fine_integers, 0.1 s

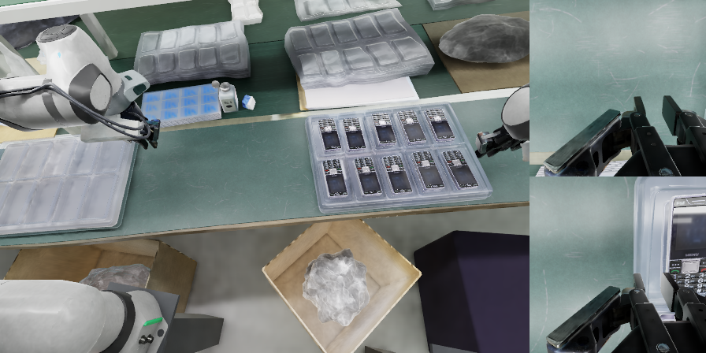R 540 -439 77, 9 2 -100, -22 98 0, 24. L 445 473 103, 0 -1 -100, -21 98 -1, 25. Camera 74 13 705, 45 16 -88, 17 -98 -9
54047,-43927,7710,-3337,30335,164,2420,44489,47277,10349,-3247,31236,-112,2468

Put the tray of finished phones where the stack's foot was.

54146,-43907,7487,-3398,30333,152,2446,44955,42467,11050,-3446,30870,65,2388
